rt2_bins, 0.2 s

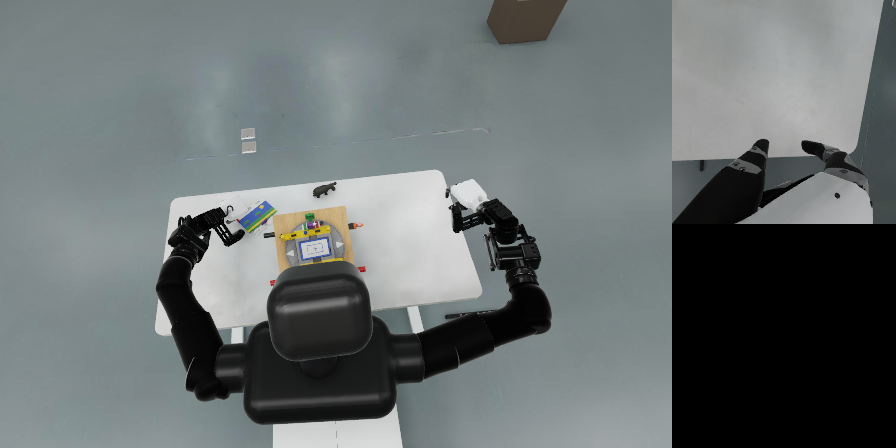R 489 -446 174, 28 23 -93, 94 15 32, 30, tips -3 141 199, -2 174 212, -20 118 166, -41 123 160, -62 131 156. L 579 299 32, 22 18 -96, 64 -77 0, 13, tips 14 123 200, 15 158 215, 27 115 170, 49 119 164, 70 124 158. Camera -108 -35 1151, 49 -3 -87, -8 -100 -1

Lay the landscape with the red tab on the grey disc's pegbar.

0 128 128 128 128 128 128 172 128 128 128 128 128 128 128 128 128 128 128 128 128 128 128 128 128 125 128 128 128 225 128 128 128 128 128 128 128 128 128 128 128 128 128 128 128
